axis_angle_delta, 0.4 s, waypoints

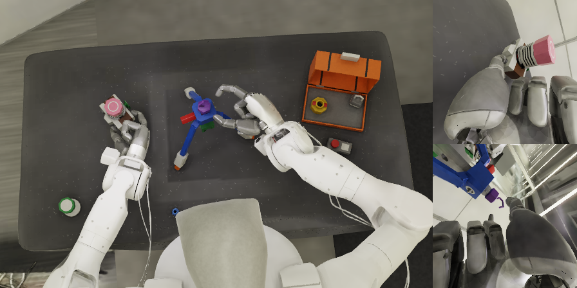R 491 -21 269, 21 95 -25, -98 19 -8, 49, tips -53 -68 198, -49 -125 197, -23 -77 97, -4 -81 91, 15 -88 82. L 534 261 92, 81 54 -24, 57 -82 6, 60, tips -51 64 200, -50 137 200, -21 75 100, -1 76 94, 18 83 84. Camera 75 26 1538, 24 -2 -97, -10 -100 0

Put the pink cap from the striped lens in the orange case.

right position: -0.8 -1.0 -1.0; rotation: -0.77 -0.16 0.62 7.5; gripper: 5.1; thumb: 0.0 -0.1 0.0; index: 0.0 0.1 0.0
left position: -2.3 -2.0 3.1; rotation: 0.17 -0.72 -0.67 7.4; gripper: 4.3; thumb: 0.0 0.0 0.0; index: 0.0 0.0 0.0; middle: 0.0 0.0 0.0; ring: 0.0 0.0 0.0
